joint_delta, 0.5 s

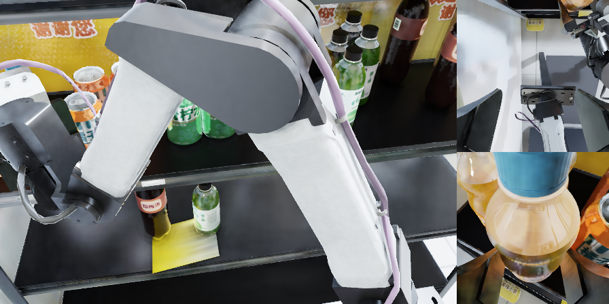R joints 63 120 59 47 36 8, 319 191 75, 88 43 -20, 45 -89 2, 61. L joints 17 71 101 -93 7 14, 188 276 311, 46 1 -89, 2 -100 0, 87. Camera -164 -32 486, 72 -11 -69, -16 -99 0

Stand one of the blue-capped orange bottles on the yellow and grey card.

R610480450463695594459
